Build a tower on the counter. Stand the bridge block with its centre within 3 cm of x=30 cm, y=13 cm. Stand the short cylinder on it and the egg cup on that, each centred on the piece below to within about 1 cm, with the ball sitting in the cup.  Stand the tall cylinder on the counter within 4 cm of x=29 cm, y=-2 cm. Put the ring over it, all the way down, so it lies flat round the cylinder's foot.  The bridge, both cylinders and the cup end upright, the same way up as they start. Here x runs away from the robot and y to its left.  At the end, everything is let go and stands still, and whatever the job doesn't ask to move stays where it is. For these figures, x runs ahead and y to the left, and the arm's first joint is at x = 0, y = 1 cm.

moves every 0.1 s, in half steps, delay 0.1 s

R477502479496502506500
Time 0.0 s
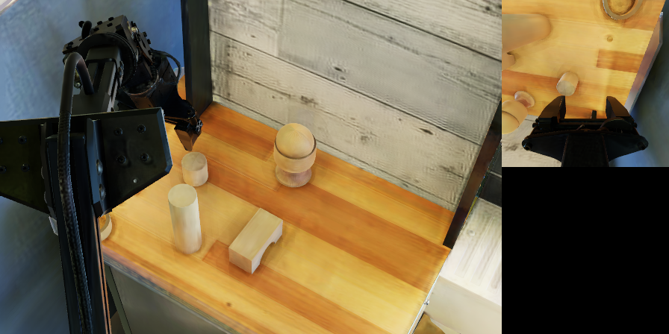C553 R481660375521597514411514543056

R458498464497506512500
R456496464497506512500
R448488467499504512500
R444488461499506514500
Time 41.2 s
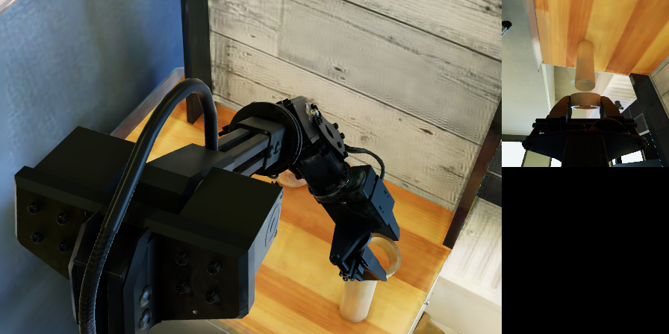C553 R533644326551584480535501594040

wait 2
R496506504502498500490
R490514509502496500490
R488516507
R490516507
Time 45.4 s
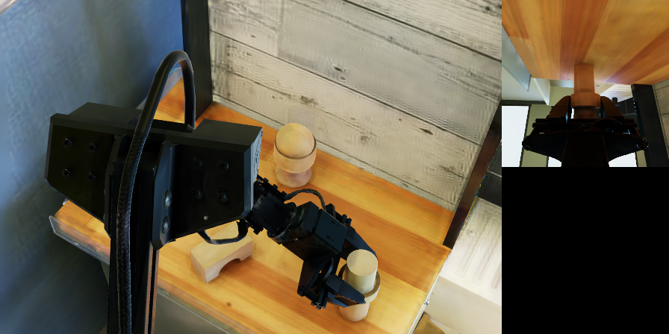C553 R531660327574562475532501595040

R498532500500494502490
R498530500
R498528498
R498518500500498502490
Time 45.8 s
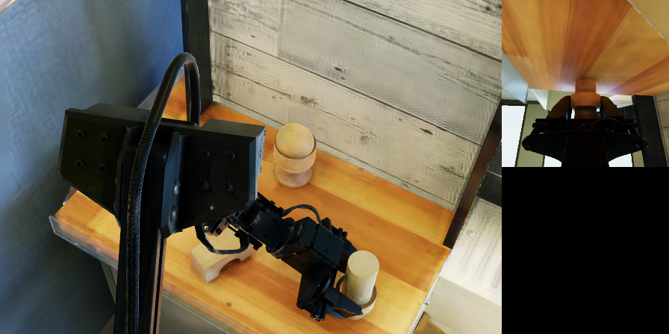C553 R531665327575562476530501596040

R500514502502496502490
R500514504
R498518500500496502490
R498518498
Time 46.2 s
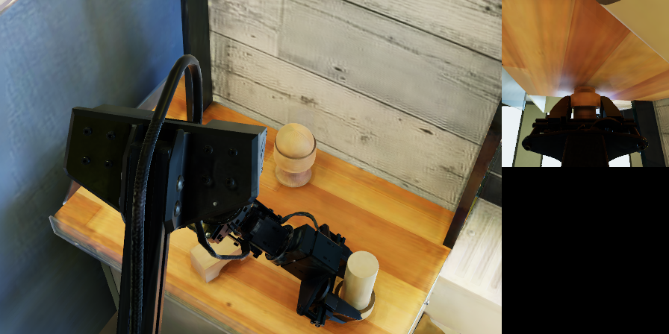C553 R531668328576562478527500596040

R498518500
R498512500
R498506500
R498506502
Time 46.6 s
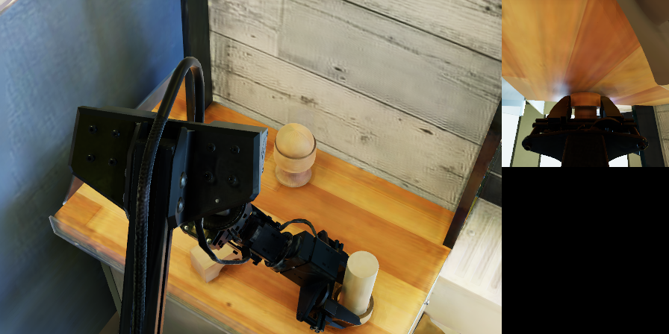C553 R531669327576562478527501596040

R498504502
R498504502
R498504502
R498504502
R498504502
R498504502
R498504502
R498504502
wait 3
R500504500500498502517
R500502500500498502517
R500502500500498502514
R500502496
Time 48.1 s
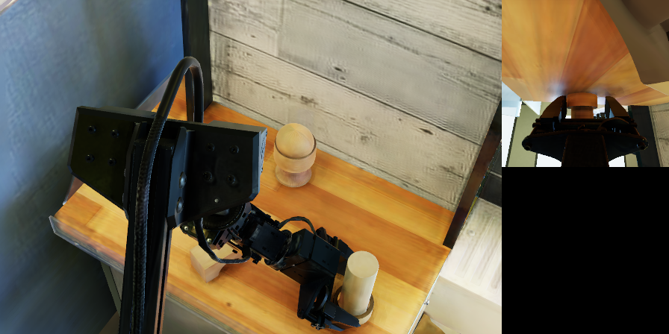C553 R531669328576562481524500597055

R500502494
R500502494
R502502494
R478470501500504500500
R456440506500508498500
R464412508500504500500
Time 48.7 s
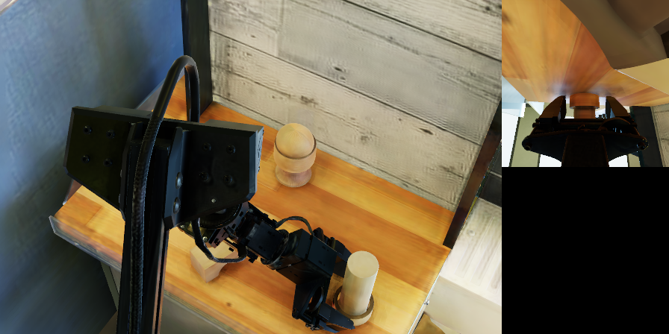C553 R527666328574563478528501596055

R483398511504498504500
R481406525507492512500
R472420541507484520500
R459450550505482524500
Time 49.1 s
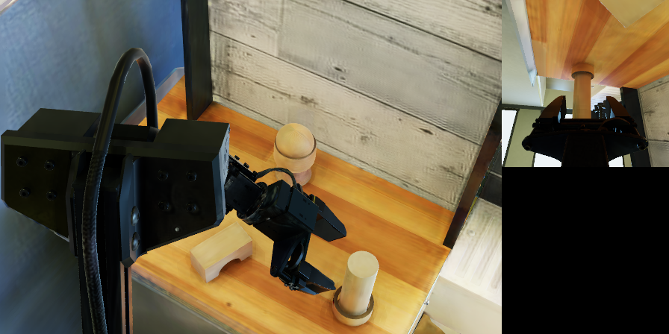C553 R521651332569570483520505598055

R451474557501482526500
R466488538499490518500
R466492538501490518500
R458496546499486524500
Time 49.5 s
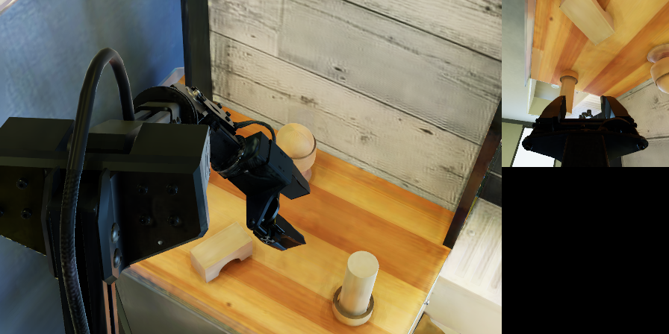C553 R514649341558580489509507599055

R466494540501488520500
R462494540497488520500
R454496546495484526500
R466494534497488518500
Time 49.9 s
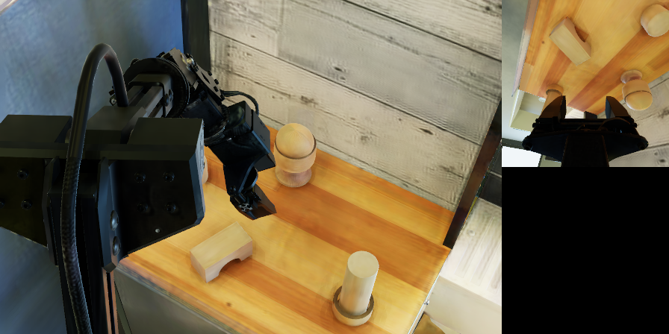C553 R505649351544590496496506600055

R468498532495490518500
R456500544495486526500
R466500536497488520500
R468510532497488520500
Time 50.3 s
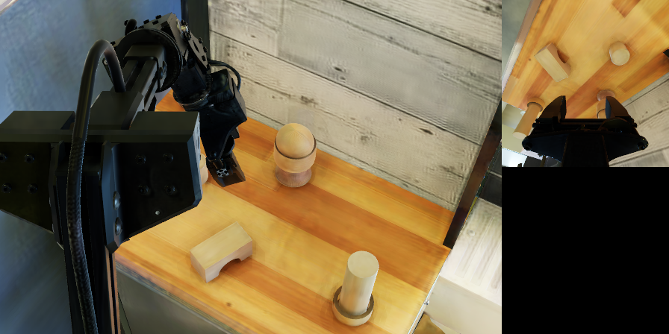C553 R498649359531595499486506599055

R460516538495486524500
R470514532497490518500
R481526521497490516500
R491530516499490518500
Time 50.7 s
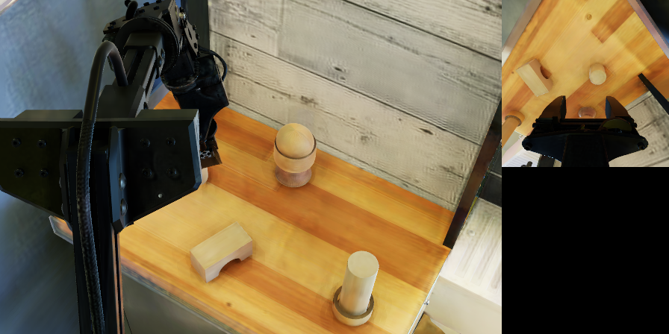C553 R491653366517599500477504597055

R497528516499494516500
R501522514499496514500
R503514512501498510500
R506512506500498508500
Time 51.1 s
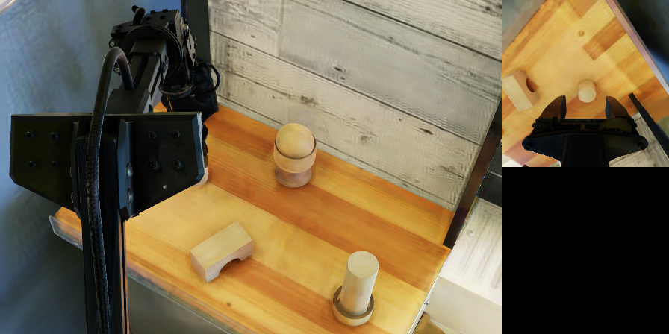C553 R487659369508600501470502595055

R508508502500498508500
R510508499498500508500
R510510499498500506500
R510510501500498506500
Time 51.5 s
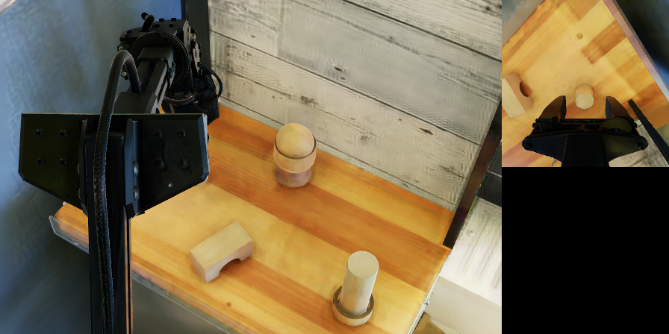C553 R487662369504600501468501595055

R508508502500498508500
R510500501
R512496499
R510492501
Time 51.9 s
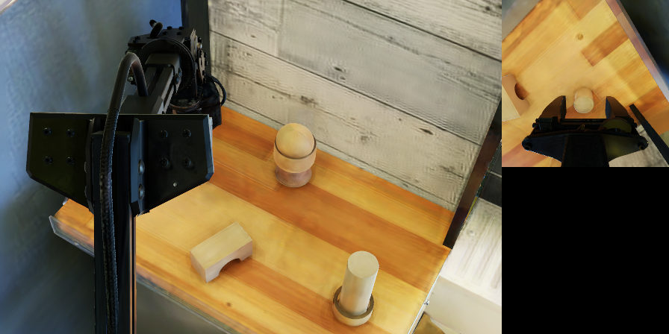C553 R487664370501600501466500594055

R508492500
R508492500
R508492502
R508492502
R508492500
R508492500
R508492500
R508492500
R508492500
R508492500
R510504499
R510512497498502502500
R510516497
R508516498496502500500
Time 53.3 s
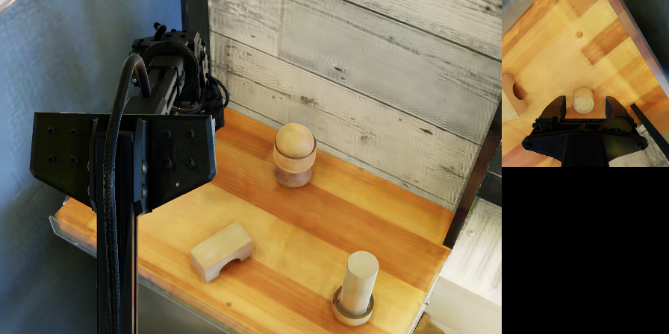C553 R487666370501600500467500594055

R506512498
R506510500
R506510502
R506512502
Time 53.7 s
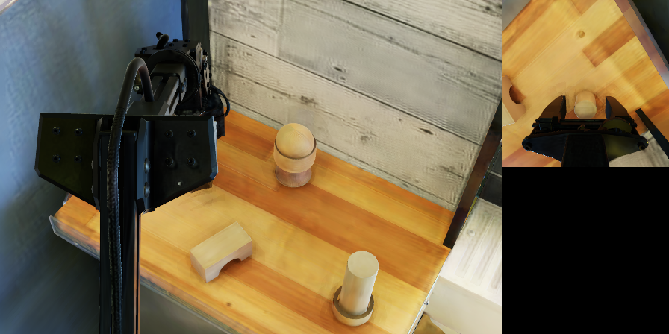C553 R488669369501600499467501594055

R506506500
R506500500
R506496502
R506498500
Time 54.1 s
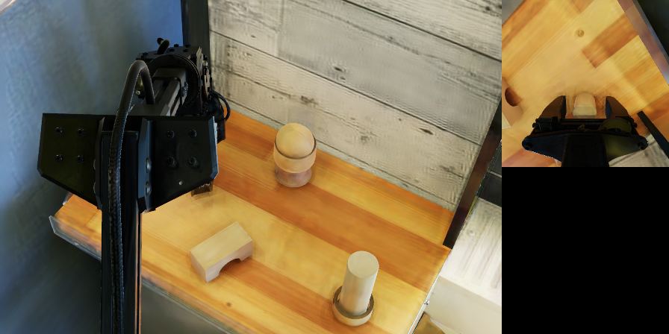C553 R488670369501600499467501594055

R504498502
R504498500
R504496500
R504496500
R504498500
R504496502
R504496502
R504496500
R504496500
R504498500
R504498500500502502460
R504496500500502502460
R504498500500502500460
R504498500500500500473
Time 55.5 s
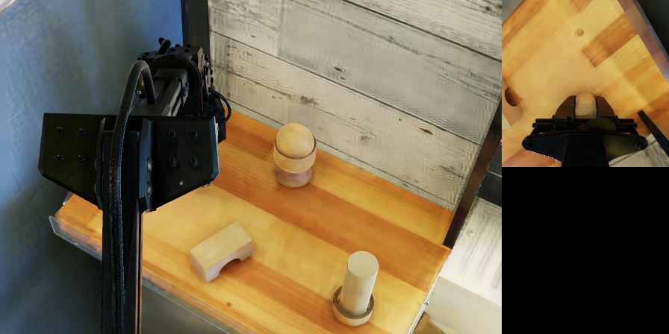C553 R488670369501600499467501594028

R504496502500500500473
R504496502500502500473
R502470492498494500490
R501442484496486500490
R505432478500474500490
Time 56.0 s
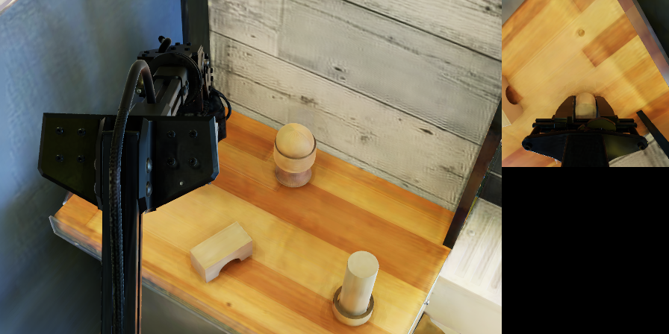C553 R488666369500600499463501593028

R511436473506466500490
R516454457504464500490
R521464451502464500490
R523476443500466500490
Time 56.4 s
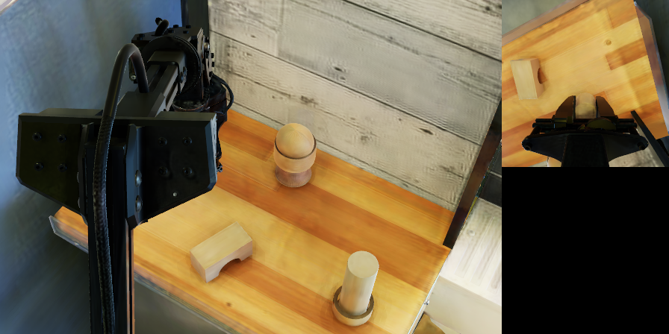C553 R489658361501600500438500578028

R523482441502466500490
R523488439502466500490
R521490445502468500490
R516490463500482500490
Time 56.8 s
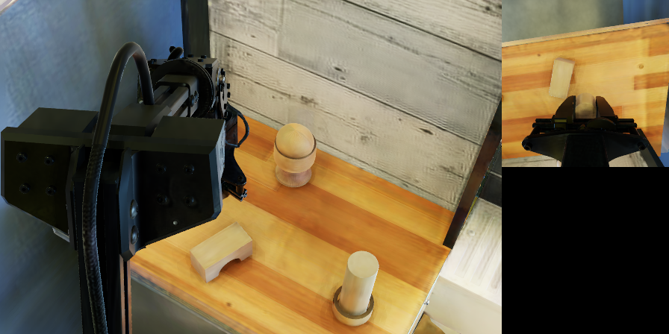C553 R493657350501600501418500558028

R512494469500486500490
R512502469500482500490
R510502469500484500490
R509500478500488500490
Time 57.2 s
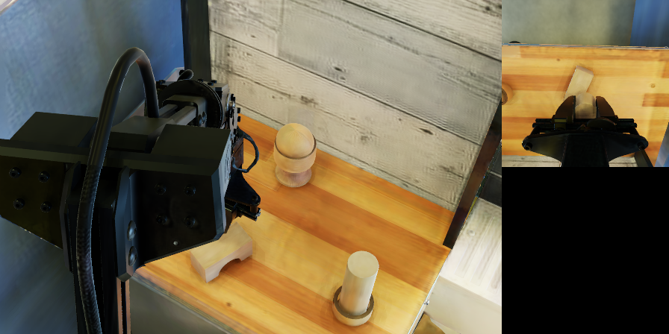C553 R495657344501600501412500547028

R507504486500494500490
R506508492500496500490
R501512490
R501514490496498502490
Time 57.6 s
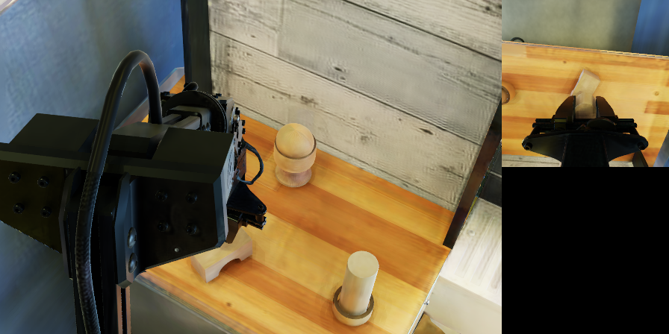C553 R495658343501600502410500544028

R502514492496496502490
R502512492
R502506494
R502502494
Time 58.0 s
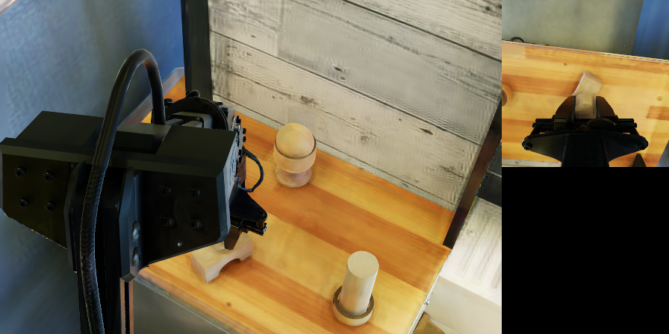C553 R495660342501600501409500542028

R502502494
R502502494
hold
hold
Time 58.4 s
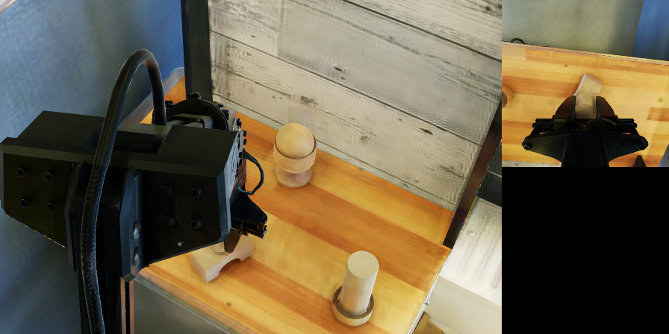C553 R495661342500600500409500542028

hold
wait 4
R502506498
R502512498
R502508500
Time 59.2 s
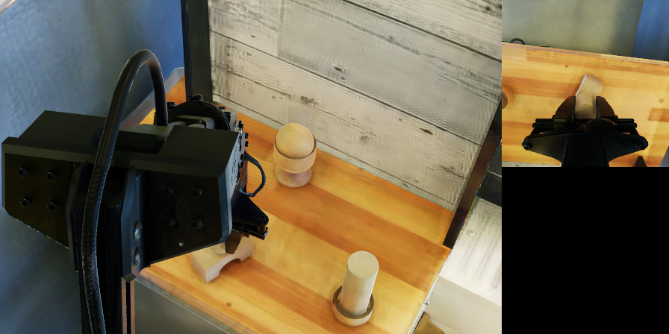C553 R496661342500600501409500542028

R500508498
R500508500
R500508498
R500504498
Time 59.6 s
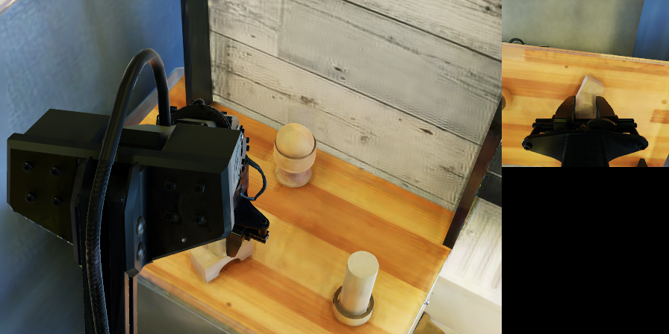C553 R496663342500600500409500542028

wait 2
R498500500498498500529
R498498500498498500529
R502468506502498498524
R507434514506494496506
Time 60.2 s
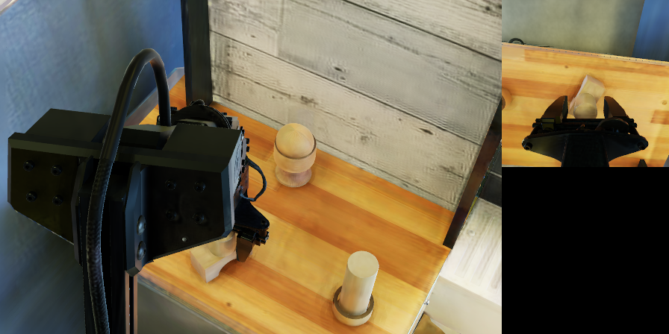C553 R496662341500600499409500542055

R524420539510486493500
R541426558512480493500
R552454567514482493500
R551480563510488495500
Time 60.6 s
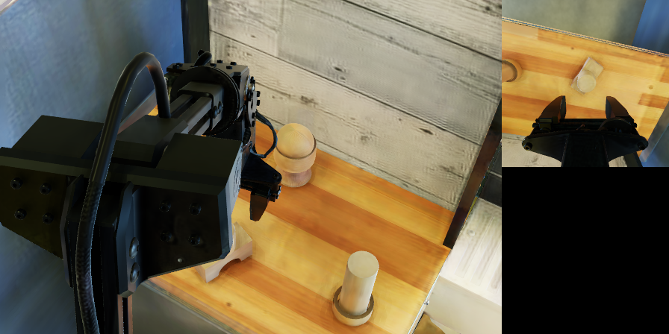C553 R501649351501600507405499531055

R549496560506490498500
R532500538504494500500
R530504535504494498500
R532502540504490498500
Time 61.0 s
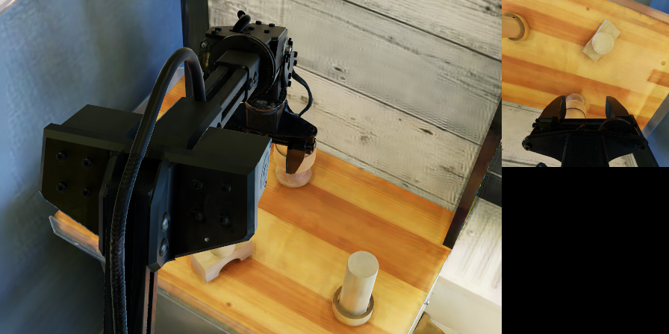C553 R508649360503599511403500523055

R532502540504492498500
R528504531502496498500
R521502525502496500500
R513502515
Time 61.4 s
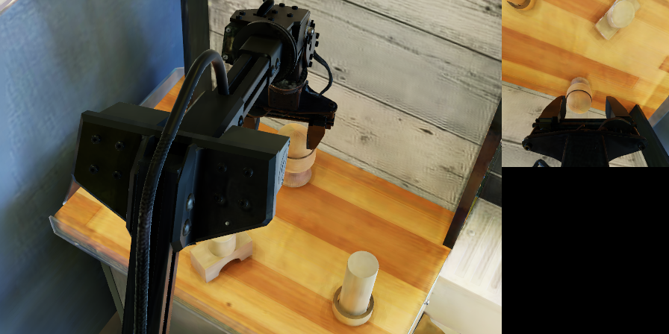C553 R513649367503599515402500517055

R509504512502498498500
R509506514502496498500
R509506514
R509506514504498498500
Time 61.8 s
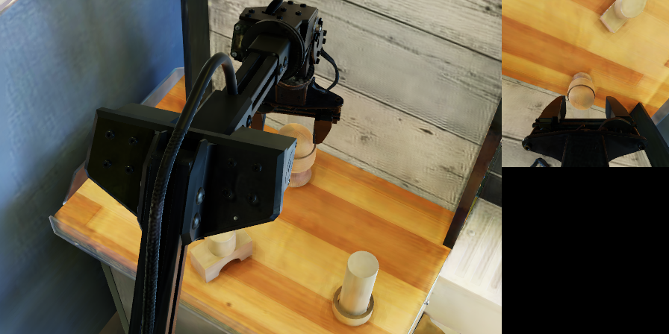C553 R514650369503599515401501515055

R509506514
R509504516504496498500
R507504512
R506500508
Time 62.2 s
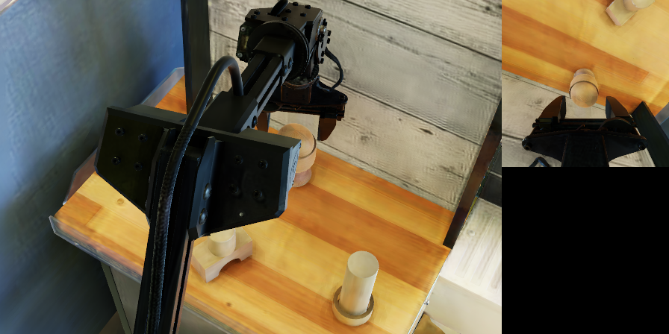C553 R515652371504599516401501513055

R504496506
R502494504
R502496504
R502496504
R502494504
